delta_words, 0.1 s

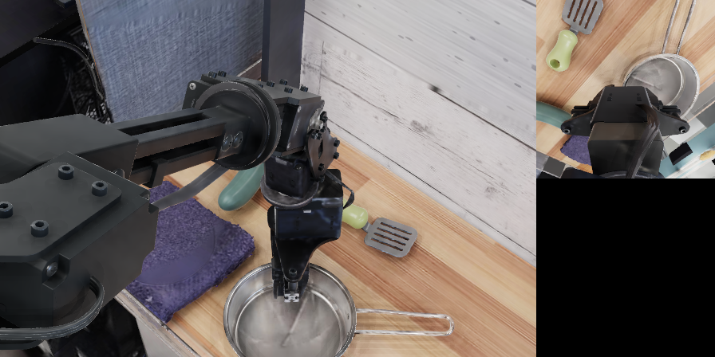R 15 500 299, 1 100 -10, 2 -10 -99, 27. Camera 528, 0 79 61, 100 0 0

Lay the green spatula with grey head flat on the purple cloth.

R right 2 up 35 away 6 tipaway 1 cw 5
